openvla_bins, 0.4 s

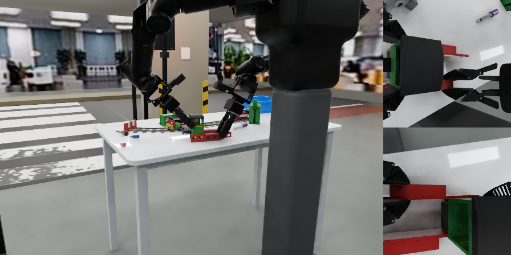R 123 28 1230, -46 89 6, -24 -18 95, 22. L 3 -15 1233, 69 64 33, 23 23 -95, 62. Camera 344, 0 -97 -23

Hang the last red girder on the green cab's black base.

128 128 129 128 130 128 0 127 128 128 128 128 128 53
